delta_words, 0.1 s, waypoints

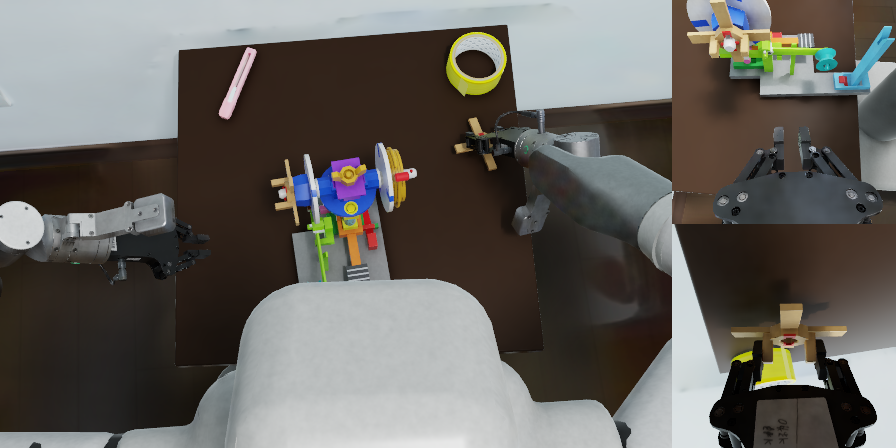R 243 1246 515, -30 82 48, -94 -19 -28, 44. L -187 1099 293, 78 62 12, 15 0 -99, 13. Camera 1291, 0 96 28, 100 0 0

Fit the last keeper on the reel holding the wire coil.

R left 11 up 14 near 9 tipnear 8 cw 7 tipleft 8 close 14 L down 1 tipleft 1
